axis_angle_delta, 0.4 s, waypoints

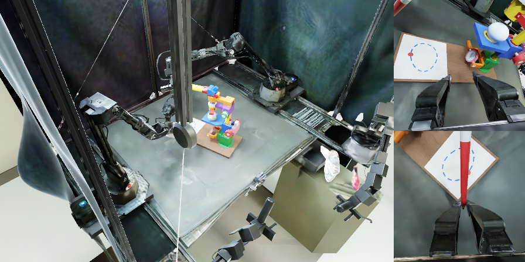R 231 -15 82, -51 15 -85, 46 88 -12, 7. L 44 88 101, 2 -88 -47, -87 -25 42, 38. Camera -682 661 1017, 54 -46 -71, -66 -75 0

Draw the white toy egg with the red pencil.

right position: -3.8 1.4 1.8; rotation: 0.61 0.79 -0.10 19.3; gripper: 0.0
left position: 0.0 0.0 -0.1; rotation: 0.23 -0.54 -0.81 0.2; gripper: 3.8
